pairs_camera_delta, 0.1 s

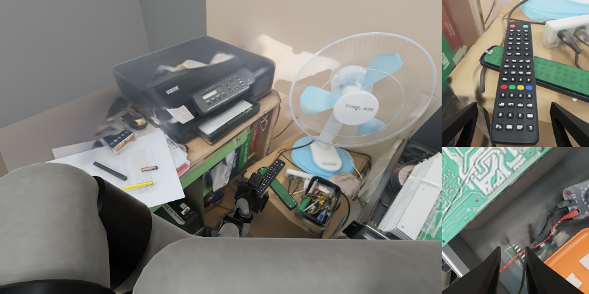R 618 243 358, -5 22 97, 100 -6 7, 24. L 145 162 848, 54 -28 79, 80 45 -39, 70. Base. Camera 565, 2 -68 -73

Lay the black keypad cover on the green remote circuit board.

R: position x=+0 y=-1 z=+1 grip=+1 | L: position x=-1 y=-1 z=-4 rotation rx=+0.0 ry=+0.1 rz=+0.1 grip=+1
